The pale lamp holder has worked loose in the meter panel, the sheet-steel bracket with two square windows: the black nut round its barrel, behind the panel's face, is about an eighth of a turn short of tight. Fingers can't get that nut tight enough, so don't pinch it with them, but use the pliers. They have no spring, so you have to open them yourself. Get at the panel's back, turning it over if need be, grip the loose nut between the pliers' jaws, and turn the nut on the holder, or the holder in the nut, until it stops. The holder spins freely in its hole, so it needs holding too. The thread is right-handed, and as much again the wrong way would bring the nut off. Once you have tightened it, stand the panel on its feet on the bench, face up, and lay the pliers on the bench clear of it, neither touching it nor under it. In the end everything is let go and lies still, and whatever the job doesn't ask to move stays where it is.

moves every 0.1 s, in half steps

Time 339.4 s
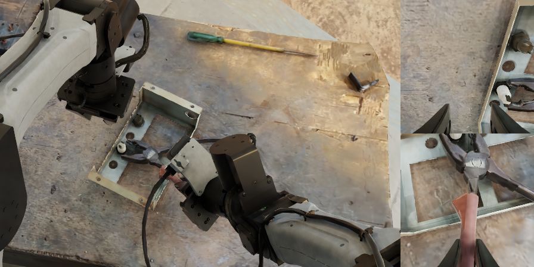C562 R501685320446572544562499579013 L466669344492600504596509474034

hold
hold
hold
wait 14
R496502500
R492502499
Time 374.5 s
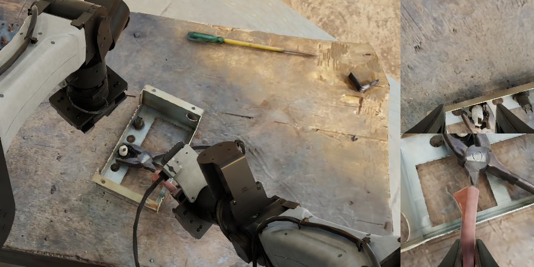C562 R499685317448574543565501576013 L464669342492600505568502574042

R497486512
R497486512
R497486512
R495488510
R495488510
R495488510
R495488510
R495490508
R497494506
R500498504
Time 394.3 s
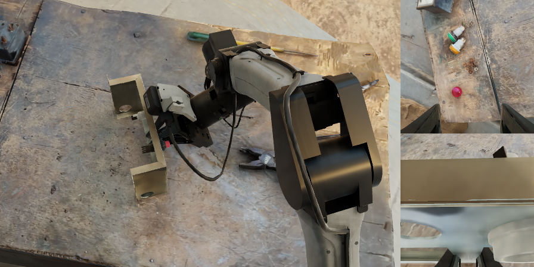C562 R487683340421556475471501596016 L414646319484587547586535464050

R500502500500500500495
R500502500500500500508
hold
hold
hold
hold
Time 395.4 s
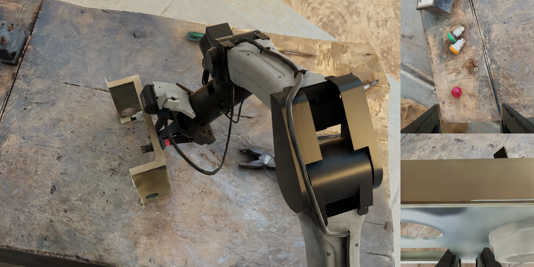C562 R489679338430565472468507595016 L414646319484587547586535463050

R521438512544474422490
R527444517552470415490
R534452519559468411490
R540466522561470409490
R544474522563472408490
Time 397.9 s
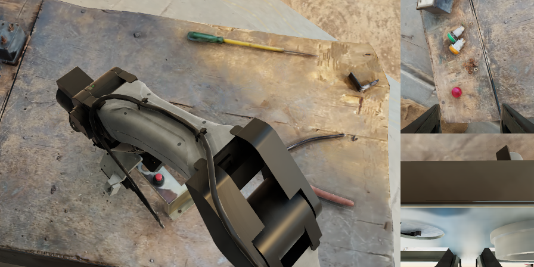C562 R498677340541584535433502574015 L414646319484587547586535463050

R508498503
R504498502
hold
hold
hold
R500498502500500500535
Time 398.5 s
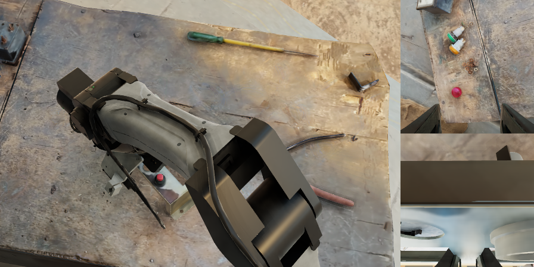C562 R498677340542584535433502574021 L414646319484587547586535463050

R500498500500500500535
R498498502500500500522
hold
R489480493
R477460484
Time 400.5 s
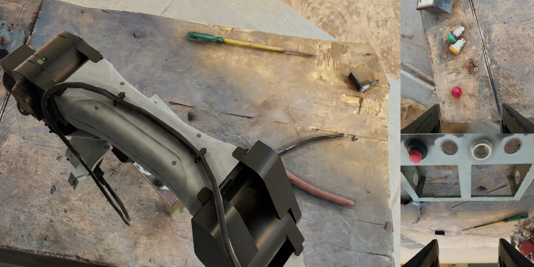C562 R490653334542583536434501575049 L414646319484587547586535464050

hold
hold
hold
hold
hold
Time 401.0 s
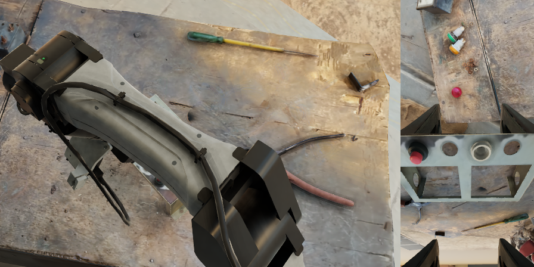C562 R490653334542584536434501575049 L414646319484587547586535464050

hold
hold
hold
hold
hold
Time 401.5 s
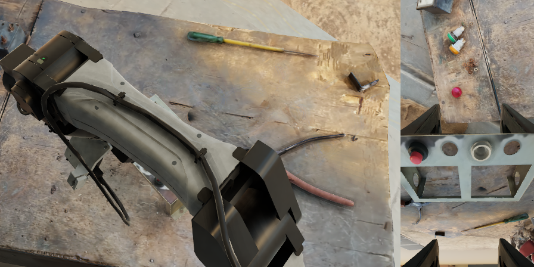C562 R490653334542584536434501575049 L414646319484587547586535464050

hold
hold
hold
hold
hold
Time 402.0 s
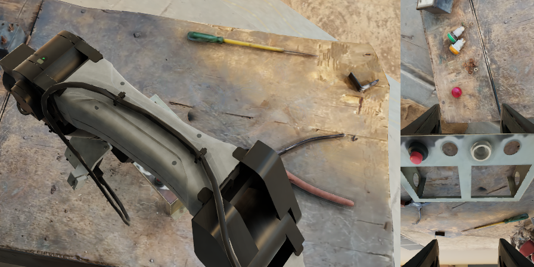C562 R490653334542584536434501575049 L414646319484587547586535464050

done
